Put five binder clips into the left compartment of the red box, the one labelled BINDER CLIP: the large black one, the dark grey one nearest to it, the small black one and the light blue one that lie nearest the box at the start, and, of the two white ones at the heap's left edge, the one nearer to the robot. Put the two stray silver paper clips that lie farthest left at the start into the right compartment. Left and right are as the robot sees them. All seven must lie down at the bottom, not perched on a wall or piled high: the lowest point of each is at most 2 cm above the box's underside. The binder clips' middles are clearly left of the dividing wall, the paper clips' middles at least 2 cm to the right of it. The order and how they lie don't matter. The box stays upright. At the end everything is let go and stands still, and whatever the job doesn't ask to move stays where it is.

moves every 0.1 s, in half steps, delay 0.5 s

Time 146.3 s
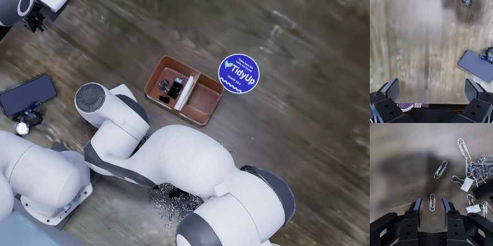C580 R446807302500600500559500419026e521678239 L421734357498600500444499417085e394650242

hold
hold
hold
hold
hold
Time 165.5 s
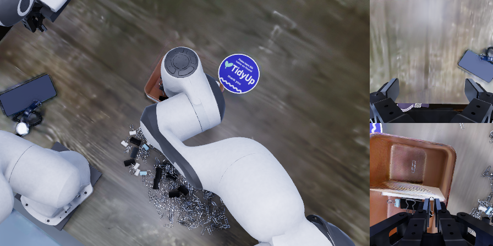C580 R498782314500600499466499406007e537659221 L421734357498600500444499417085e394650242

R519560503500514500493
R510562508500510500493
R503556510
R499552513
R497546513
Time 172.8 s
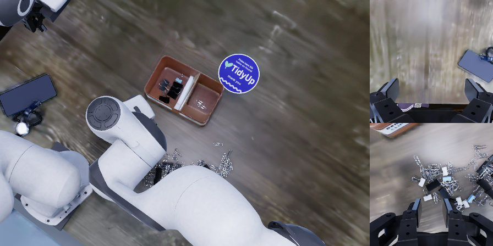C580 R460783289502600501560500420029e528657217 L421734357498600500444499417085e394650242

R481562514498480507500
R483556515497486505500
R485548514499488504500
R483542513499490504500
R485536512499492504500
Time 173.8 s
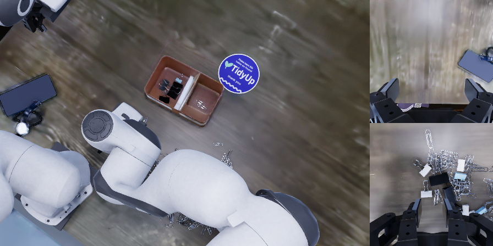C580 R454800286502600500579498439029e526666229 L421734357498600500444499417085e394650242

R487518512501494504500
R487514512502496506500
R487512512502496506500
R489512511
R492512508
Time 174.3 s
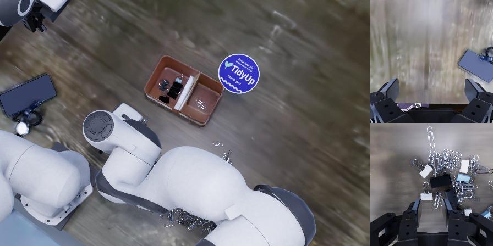C580 R454804286502600500581498441029e525668231 L421734357498600500444499417085e394650242

R494510508
R495506505
R497502503
hold
hold
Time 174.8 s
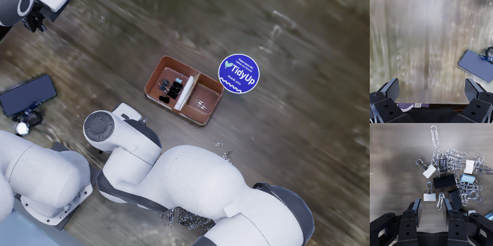C580 R453805287501600500581500442029e525669232 L421734357498600500444499417085e394650242

R502496499
R502496499
R504496499
R504498499
R504498499
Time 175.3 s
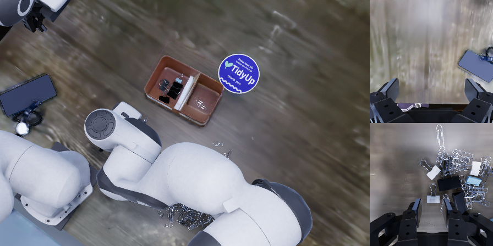C580 R452806288500600500582500443029e525670233 L421734357498600500444499417085e394650242

R504498499
R504498499
R503498497
R504498499
R503498497
R503498497
R503498497
R503498497
R503498497
R504504499
R502510499
R502510499
R499516498
R497520497
R495520497
R493518496
R491516496
R489516497
R489514499
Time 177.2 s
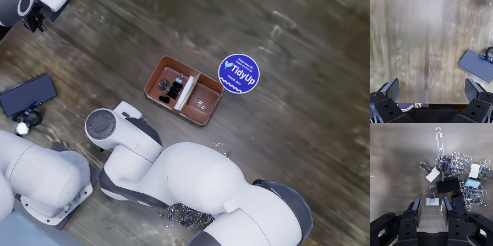C580 R453807288500600500582500443029e525670233 L421734357498600500444499417085e394650242

R489514499
R489514499
R492510500
R494506502
R495500505
R495500505
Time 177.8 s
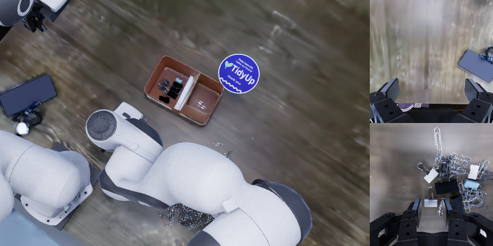C580 R454808288501600501582500443029e525670233 L421734357498600500444499417085e394650242

R497500505
R499500504
hold
hold
hold
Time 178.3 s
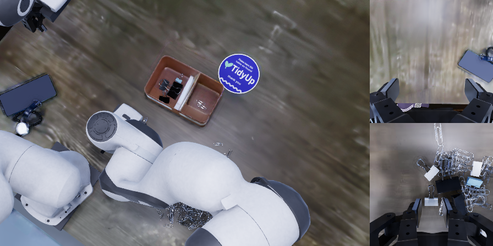C580 R453809287500600500582500443029e524671234 L421734357498600500444499417085e394650242

R502500499499500498471
R502500499499500498471
R501500498499500498476
R501500498499500498483
R501500498499500498483
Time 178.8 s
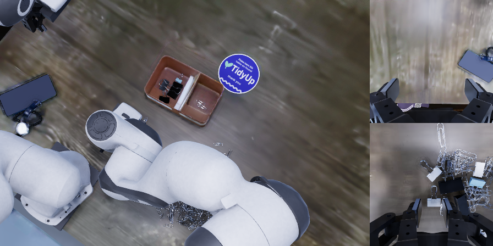C580 R452809288499600500582501442029e524671234 L421734357498600500444499417085e394650242

R501500498499500498483
hold
hold
hold
R502486499
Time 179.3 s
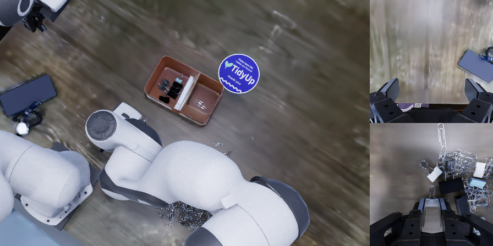C580 R452809288500600501582501442017e524671234 L421734357498600500444499417085e394650242

R502474499
R502440499
R502406499498498501490
R513372511
R527350522499494502490
R546368539499492502490
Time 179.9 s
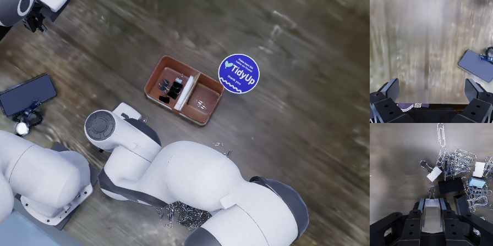C580 R452809288500600500582500442017e524671234 L421734357498600500444499417085e394650242

R559396548499490502490
R561424548499492502490
R561452550497492503490
R558466553495492504490
R557472555493492506490
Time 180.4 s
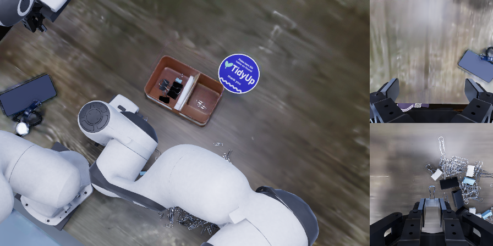C580 R453794291501600501582499442017e527666229 L421734357498600500444499417085e394650242

R554480562493492506490
R553486566494492508490
R551494567494492508490
R550498569494490508490
R551500571494490508490
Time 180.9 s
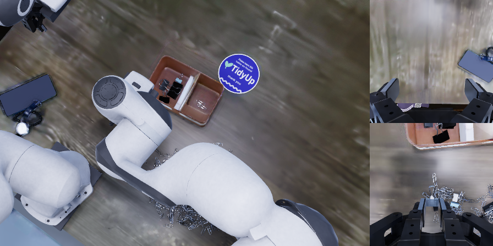C580 R465783303503600502583499444017e532662225 L421734357498600500444499417085e394650242

R549498574496490507490
R550502576496490507490
R550506577497490505490
R550510576497490505490
R544532569497490505490
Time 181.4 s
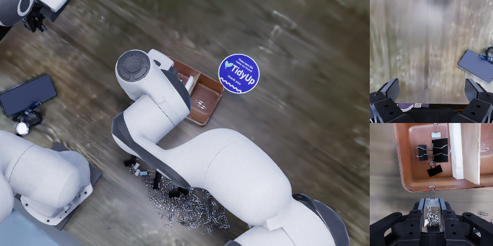C580 R477781316503600502584498446017e536664228 L421734357498600500444499417085e394650242

R538550562497490505490
R529562552499490504490
R517550539500492506490e505540534
R504544528500492506490
R494536522504492505490
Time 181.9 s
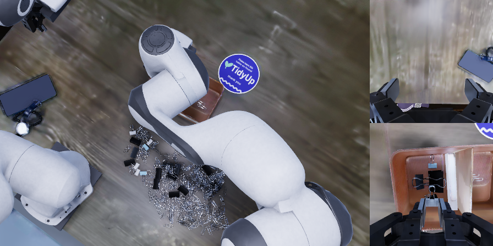C580 R488783329503600501585498448017e540670234 L421734357498600500444499417085e394650242

R486530518504492505490
R486526516504492505490
R488522518505494505490
R493518519506494507490
R495516520506494507490
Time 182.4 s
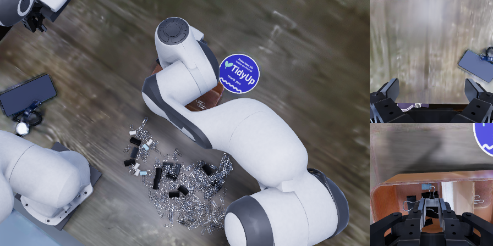C580 R495793335503600498586497449017e542677241 L421734357498600500444499417085e394650242

R495514518506494507490
R495512518505494505490
R492510517505494505490
R492504517505494505490
R490500517505496505490
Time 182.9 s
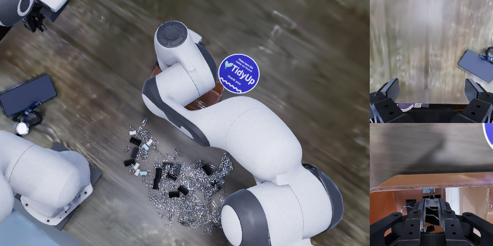C580 R494799335503600497586497449017e541680243 L421734357498600500444499417085e394650242

R492496517505496505490
R492494517505496505490
R492494517505496505490
R494494516505496505490
R495494514505496505490
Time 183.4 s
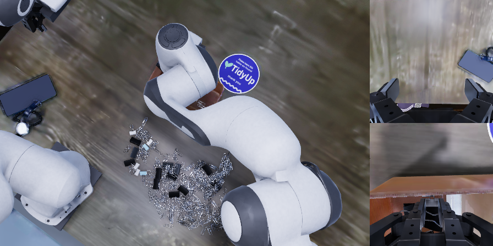C580 R494803335502600497586497450017e541682244 L421734357498600500444499417085e394650242

R496496509503496503490
R499498502
hold
hold
hold
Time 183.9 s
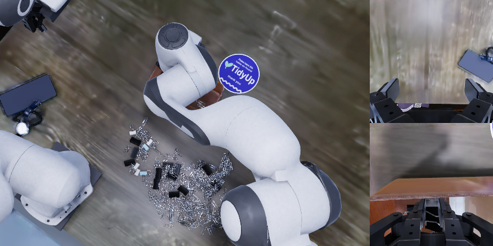C580 R493802336501600499587498450017e541682244 L421734357498600500444499417085e394650242

R499492498499500502514
R499486498499500502509
R499464498499502502509
R499444496
R500414492
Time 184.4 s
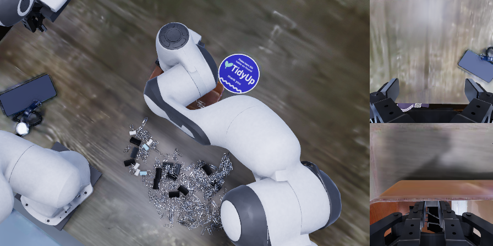C580 R493802337501600500588500452017e541682244 L421734357498600500444499417085e394650242

R500388485
R499366465
R498352449
R494366410493500498500
R492386374493500498500
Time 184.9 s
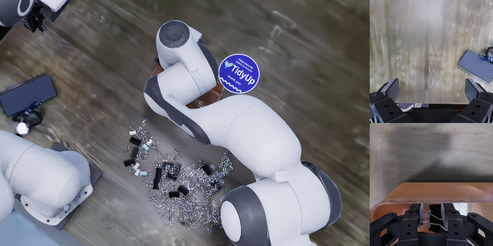C580 R493799339500600502588501452026e541681244 L421734357498600500444499417085e394650242

R501428382493500496500
R510462402494500493500
R518486431495502495500
R517498450493502498500
R512502461494502500500
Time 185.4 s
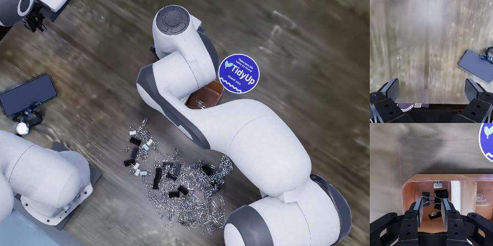C580 R490778338498600503587503451026e541672236 L421734357498600500444499417085e394650242

R508500467
R505496474
R503492481
R501492489
R501494496
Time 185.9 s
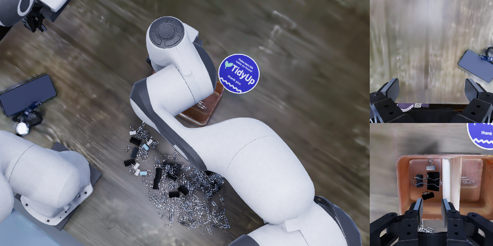C580 R490771328500600502588501452026e540664228 L421734357498600500444499417085e394650242

hold
hold
R499504502
R499504502
R499504502
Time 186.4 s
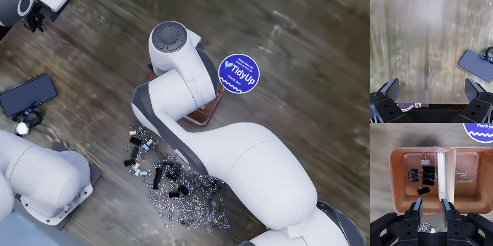C580 R491771324500600500588500452026e541662226 L421734357498600500444499417085e394650242

R499504502
R499504502
R499504502
R499504502
R499504504
R499502504
R499500504
R499498504
R500498506
R500498506
R499498504
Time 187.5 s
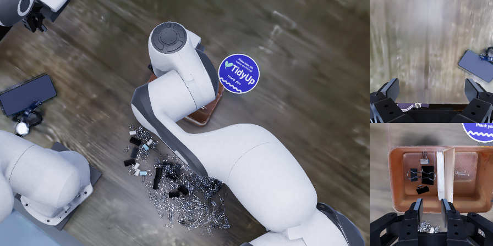C580 R491771324500600500588500452026e541662225 L421734357498600500444499417085e394650242

R499498504
hold
hold
hold
hold
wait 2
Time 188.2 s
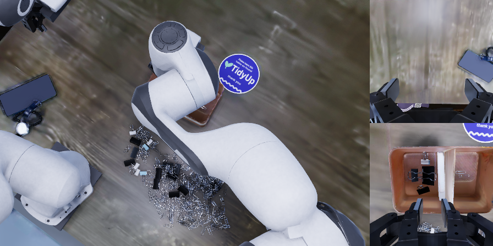C580 R491771324500600500588500452026e541662225 L421734357498600500444499417085e394650242

hold
hold
hold
hold
hold
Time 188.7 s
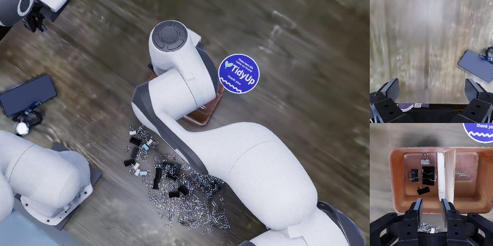C580 R491771324500600500588500452026e541662226 L421734357498600500444499417085e394650242

done
